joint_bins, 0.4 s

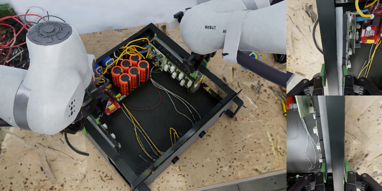R joints 0 30 11 -102 -7 126 -16, 626 -221 106, -8 0 -100, 51 -86 -4, 37. L joints -12 13 -11 -126 2 137 -54, 501 120 117, -4 1 -100, 51 -86 -2, 34. Camera 204 30 771, 48 -9 -87, -19 -98 0

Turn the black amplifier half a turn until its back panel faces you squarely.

129 129 128 130 127 128 126 0 127 127 128 127 128 128 123 0
